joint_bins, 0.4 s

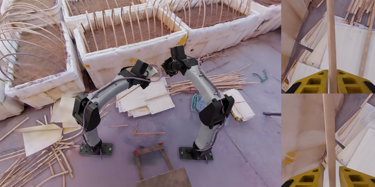R joints 23 113 114 -49 -2 71, 483 -99 255, 61 29 -74, -51 -57 -64, 18. L joints -36 105 94 -36 2 16, 402 9 214, 53 -43 -73, -75 -65 -16, 7. Camera -90 45 832, 53 1 -85, 4 -100 2

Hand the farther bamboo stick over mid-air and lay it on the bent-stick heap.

128 129 129 127 128 129 136 128 129 129 128 128 128 0
